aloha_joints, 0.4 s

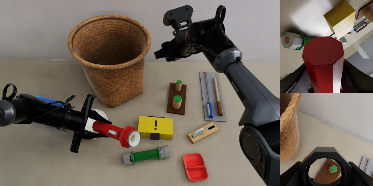R joints 21 122 -114 -1 48 -6, 543 -125 241, 63 17 -76, 37 -92 10, 56. L joints -6 110 -58 -73 61 -10, 334 81 116, 7 -83 -55, 83 -26 49, 34. Camera -15 -27 723, 63 1 -78, 2 -100 0
[-0.099, 1.926, -1.011, -1.265, 1.069, -0.179, 0.34, 0.367, 2.132, -1.995, -0.023, 0.832, -0.105, 0.56]

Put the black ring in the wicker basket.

[-0.099, 1.926, -1.011, -1.266, 1.069, -0.179, 0.00, 0.500, 2.138, -2.097, 0.003, 0.605, -0.123, 0.15]
